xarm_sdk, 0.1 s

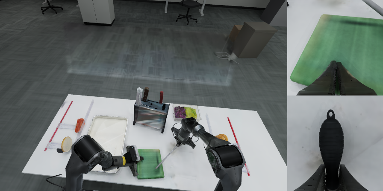R 320 -209 53, -3 -2 -100, -69 -72 4, 18. L 210 24 36, 32 -75 -58, -92 -38 -1, 0. Camera -57 24 897, 66 2 -75, 6 -100 3
right.set_servo_cartesian([320.5, -209.1, 53.2, 177.8, 0.6, -43.7])
right.set_gripper_position(132)
left.set_servo_cartesian([210.3, 24.4, 36.1, -179.0, -54.9, -68.2])
left.set_gripper_position(0)

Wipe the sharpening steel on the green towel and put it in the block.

right.set_servo_cartesian([275.5, -156.9, 62.0, 180.1, 0.3, -44.8])
right.set_gripper_position(0)
left.set_servo_cartesian([206.4, 29.8, 27.4, -180.2, -52.9, -67.4])
